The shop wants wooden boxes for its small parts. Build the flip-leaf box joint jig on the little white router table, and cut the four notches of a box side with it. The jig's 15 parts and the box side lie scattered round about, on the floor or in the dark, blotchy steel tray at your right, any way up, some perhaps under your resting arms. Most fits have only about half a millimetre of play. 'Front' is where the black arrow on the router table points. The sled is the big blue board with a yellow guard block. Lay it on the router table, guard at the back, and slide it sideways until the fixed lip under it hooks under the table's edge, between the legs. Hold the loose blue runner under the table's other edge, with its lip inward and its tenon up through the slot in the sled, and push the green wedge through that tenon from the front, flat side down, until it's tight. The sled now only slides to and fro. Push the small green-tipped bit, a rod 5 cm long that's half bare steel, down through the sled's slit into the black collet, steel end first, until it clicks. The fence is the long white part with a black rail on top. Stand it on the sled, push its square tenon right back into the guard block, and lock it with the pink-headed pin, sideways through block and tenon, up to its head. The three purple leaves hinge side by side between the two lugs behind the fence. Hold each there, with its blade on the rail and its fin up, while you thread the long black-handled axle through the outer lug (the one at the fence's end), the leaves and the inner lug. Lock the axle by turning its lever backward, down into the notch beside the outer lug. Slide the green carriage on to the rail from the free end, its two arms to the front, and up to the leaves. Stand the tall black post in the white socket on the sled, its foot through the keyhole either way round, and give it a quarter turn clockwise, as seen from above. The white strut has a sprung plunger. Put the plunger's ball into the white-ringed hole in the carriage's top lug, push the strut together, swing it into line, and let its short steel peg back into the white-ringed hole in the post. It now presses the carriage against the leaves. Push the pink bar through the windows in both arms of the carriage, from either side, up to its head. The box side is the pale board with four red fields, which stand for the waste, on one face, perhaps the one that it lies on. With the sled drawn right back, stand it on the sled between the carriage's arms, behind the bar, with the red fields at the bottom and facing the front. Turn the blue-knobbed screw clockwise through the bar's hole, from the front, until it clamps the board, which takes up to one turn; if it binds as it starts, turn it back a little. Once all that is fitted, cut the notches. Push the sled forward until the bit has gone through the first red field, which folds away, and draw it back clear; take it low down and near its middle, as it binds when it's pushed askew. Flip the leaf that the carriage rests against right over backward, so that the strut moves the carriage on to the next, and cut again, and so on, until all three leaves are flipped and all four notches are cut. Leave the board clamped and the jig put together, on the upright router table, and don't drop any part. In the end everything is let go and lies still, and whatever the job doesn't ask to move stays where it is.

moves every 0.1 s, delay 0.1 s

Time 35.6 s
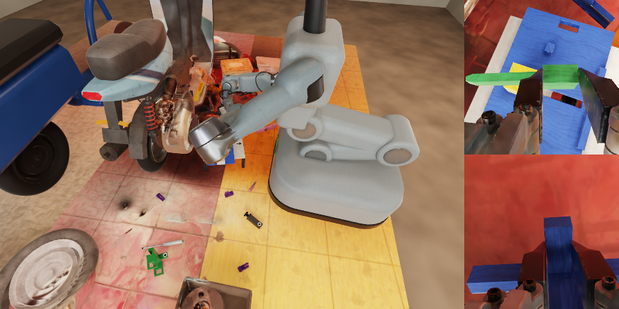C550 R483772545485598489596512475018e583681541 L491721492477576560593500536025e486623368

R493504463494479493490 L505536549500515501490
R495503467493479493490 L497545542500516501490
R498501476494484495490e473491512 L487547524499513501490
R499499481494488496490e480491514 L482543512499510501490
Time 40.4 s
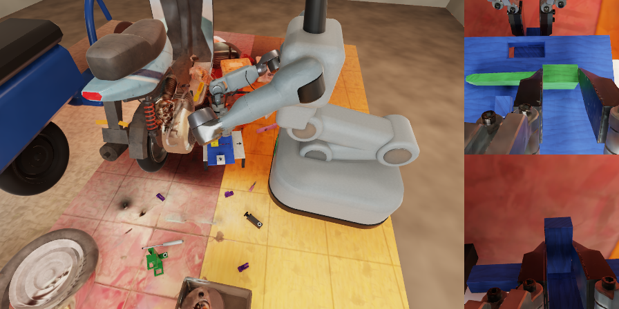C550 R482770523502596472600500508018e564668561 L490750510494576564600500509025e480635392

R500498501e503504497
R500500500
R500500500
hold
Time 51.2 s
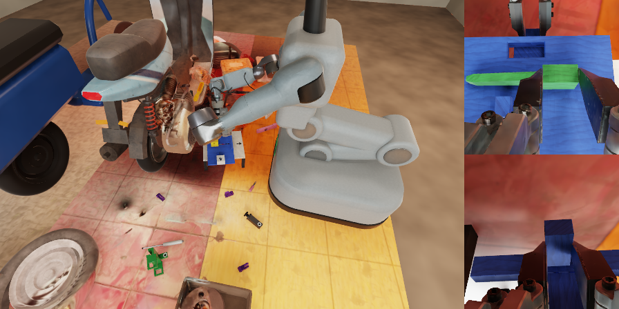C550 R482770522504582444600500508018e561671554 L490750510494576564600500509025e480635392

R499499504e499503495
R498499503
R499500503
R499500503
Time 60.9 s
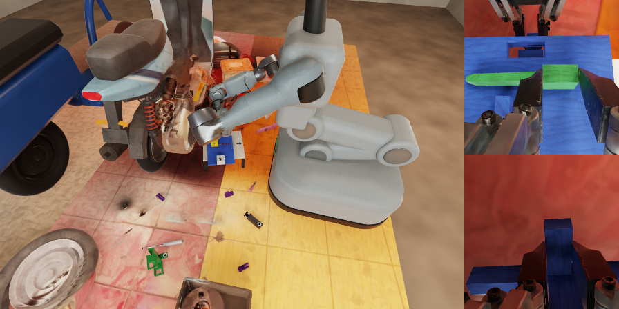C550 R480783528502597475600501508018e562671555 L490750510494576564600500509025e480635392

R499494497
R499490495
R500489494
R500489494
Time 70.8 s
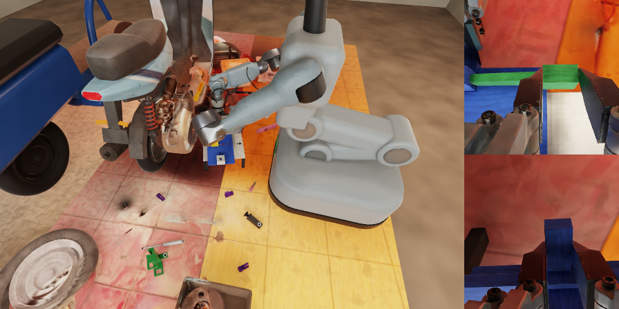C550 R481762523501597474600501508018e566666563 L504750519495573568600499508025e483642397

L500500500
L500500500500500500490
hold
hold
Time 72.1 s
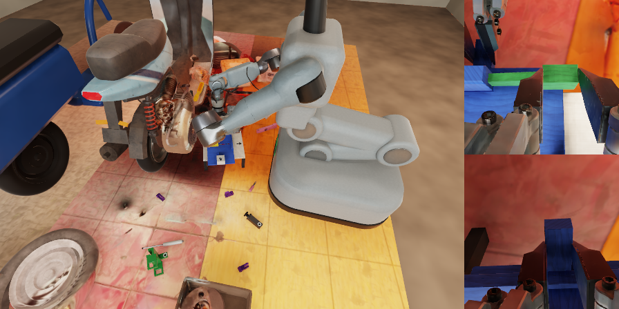C550 R481762523501597474600501508018e566666563 L500749518494573568600499509025e483641396

L489500498
L489501498
L490500499500500500490
L490500499
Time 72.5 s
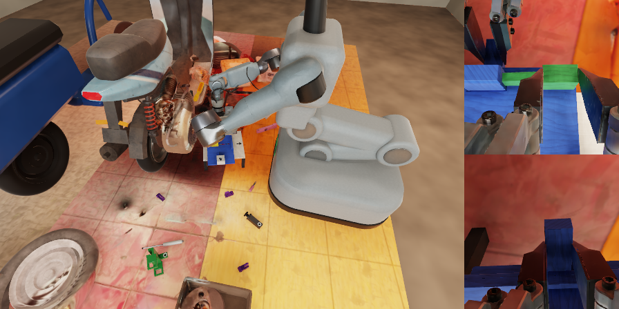C550 R481762523501597474600501508018e566666563 L497750518495573568600498508025e483641395

L490499499
L493499499
L495499499
L495499500
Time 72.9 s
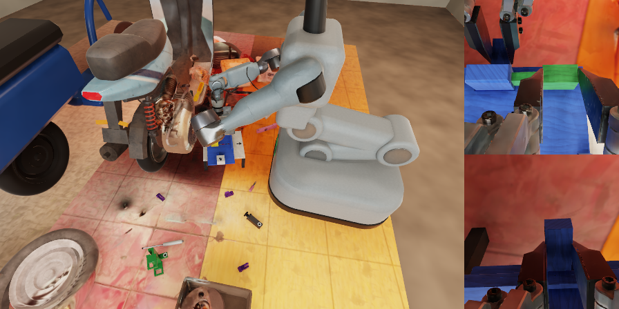C550 R481762523501597474600501508018e566666563 L496750518496573568600498508025e482640395

L495499500
L495499500
L495499500
L496499500
L496500500
L496500500
L497499500
L498499500
L498500500
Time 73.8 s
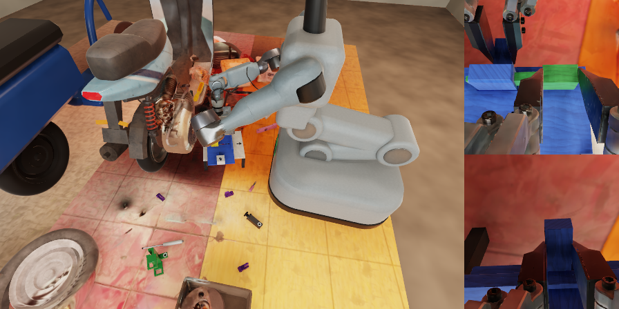C550 R481762523501597474600501508018e566666563 L495750518496573568600498508025e482640395

R500500500500500500534
R500500500500500500534
R501500500500500500527
R500500500500500500509 L502500500
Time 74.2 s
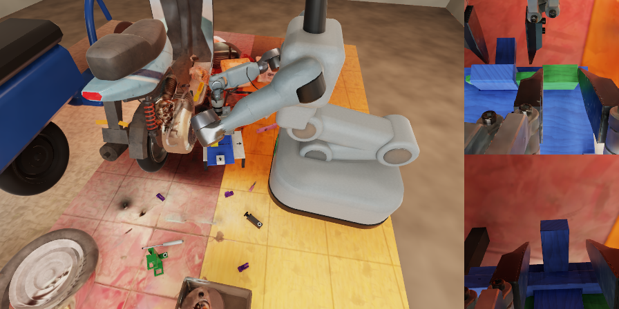C550 R481762523501597474600501508049e566666563 L494750518495573568600499509025e482640395

hold
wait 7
L500500499
L498501499
L496502498
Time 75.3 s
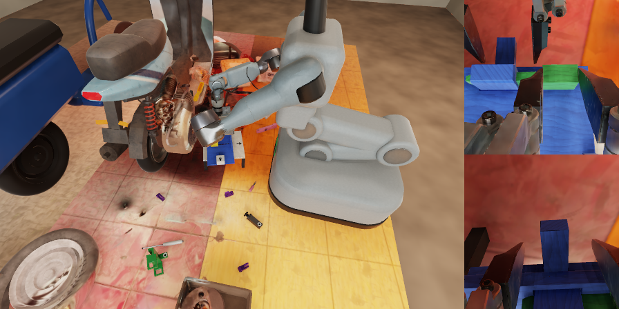C550 R481762523501597474600501508051e566666563 L494749517495573569600498509025e482640395

L495502498
L495503497
L494503497
L493503497
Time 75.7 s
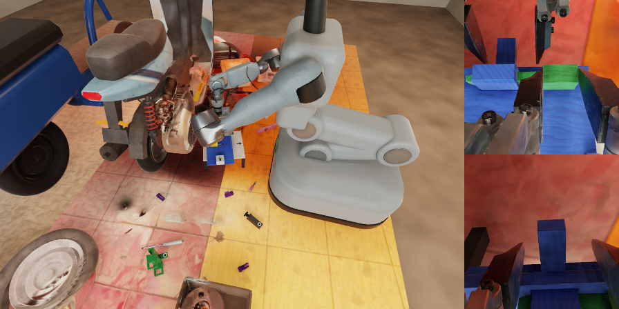C550 R481762523501597474600501508051e566666563 L493750517495572569600498508025e482639395

L492503497
L491503497
L491502497
L490502497
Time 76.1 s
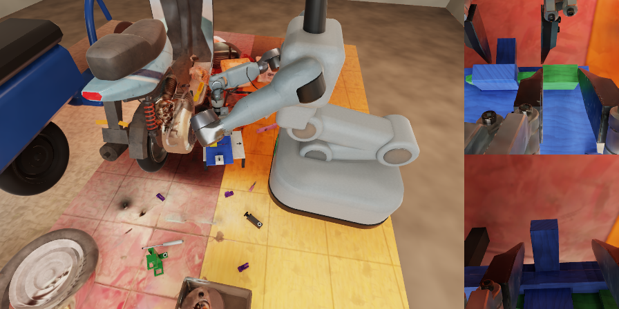C550 R481762523501597474600501508051e566666563 L492750517496572569600498508025e482639395

L488502496
L487502496
L486502496
L484502496
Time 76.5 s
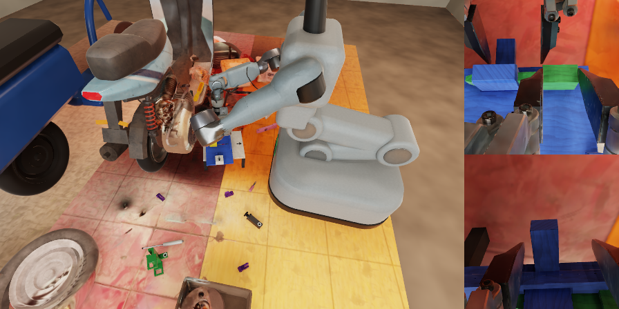C550 R481762523501597474600501508051e566666563 L492750517498572569600497507025e482639395

L483502496
L481502496
L480502496
L480502496
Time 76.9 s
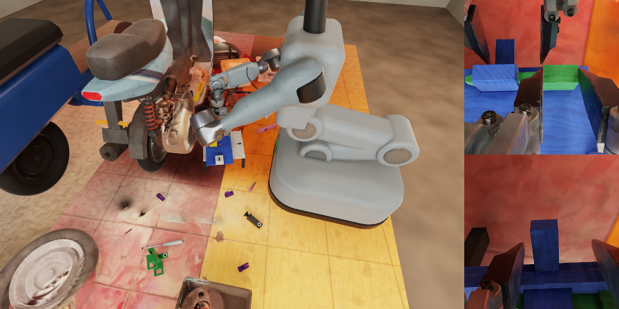C550 R481762523501597474600501508051e566666563 L492750517499572569600496506025e482639395

L480502496499498502490
L480502496499498502490
L480502496499497503490
L480502496499497503490
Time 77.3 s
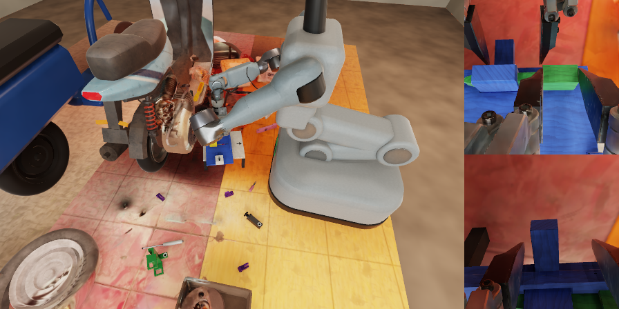C550 R481762523501597474600501508051e566666563 L492750517500572569600495505025e482638395

L480502496499497503490
L480502495499497503490
L480502495499497503490
L484502496500497503514
L486501497500497503506
L489501497500497502500
L494500498
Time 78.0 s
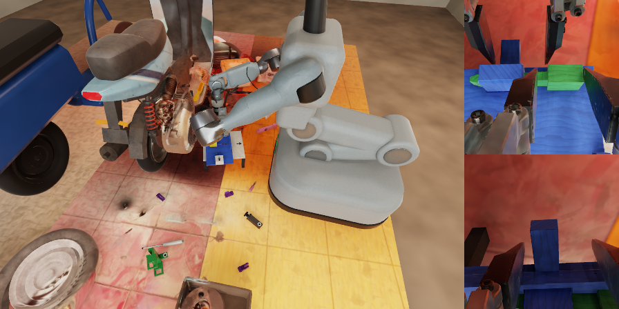C550 R481762523501597474600501508051e566666563 L491750517498572570600496507033e482639394

L497500499
L499500500500498501500
L504501500
L506502500
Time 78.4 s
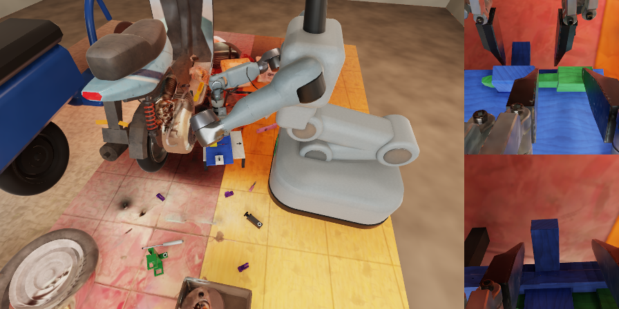C550 R481762523501597474600501508051e566666563 L489749517495571570600498509031e482639394

L504502499
L504502499
L503502499
L502501499
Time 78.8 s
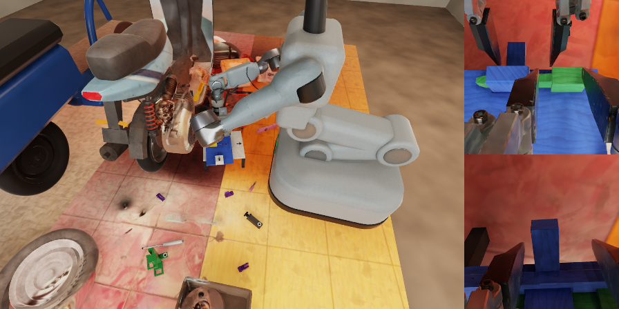C550 R481762523501597474600501508051e566666563 L490749517495571570600498509031e482639394

hold
L500501500
L498501499
L497500499
L496500500
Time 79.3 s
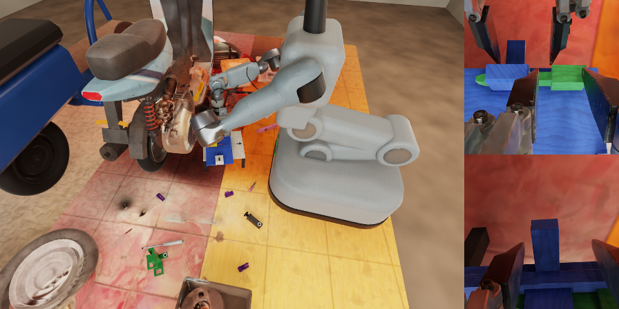C550 R481762523501597474600501508051e566666563 L490749517496571570600498509031e482639394

L495500500
L494499500
L495499500
L495499500
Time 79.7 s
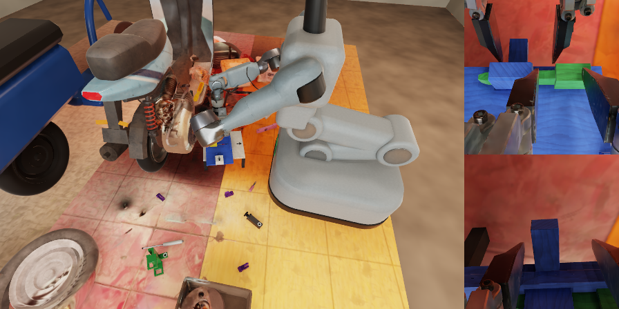C550 R481762523501597474600501508051e566666563 L489750517496572570600497509031e482639394

L495499500
L494499500
L494499500
L494499500
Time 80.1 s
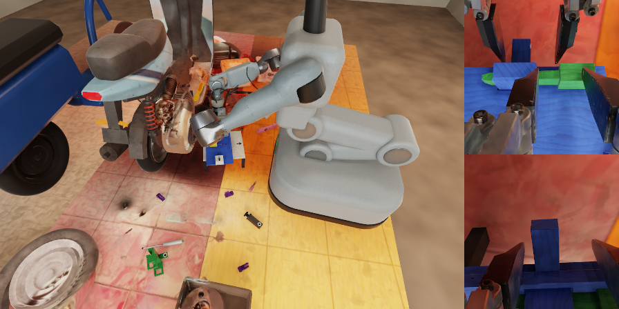C550 R481762523501597474600501508051e566666563 L489750517496571570600497508031e482639394

L493498500
L492498499
L491498499
L490499499
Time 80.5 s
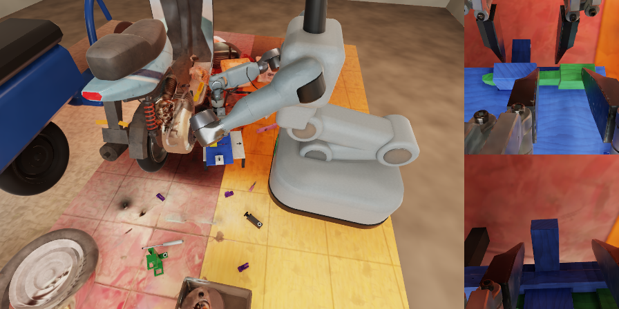C550 R481762523501597474600501508051e566666563 L488749517497571570600496508031e482638394

L489499499
L488499499
L487498499
L486498499
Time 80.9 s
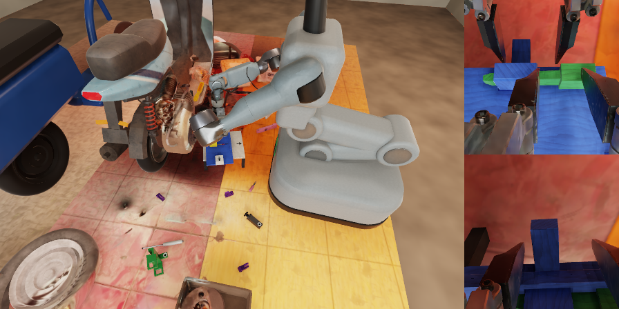C550 R481762523501597474600501508051e566666563 L488749517498571570600496507030e482638394

L485498499
L484498499
L483498498
L482498498
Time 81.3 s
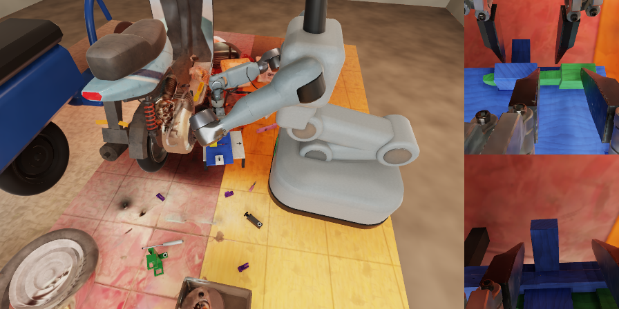C550 R481762523501597474600501508051e566666563 L488749517499571570600495507029e482638394

L482498498501498502500
L482498498501498502500
L482499498500498503500
L482499498500498503500
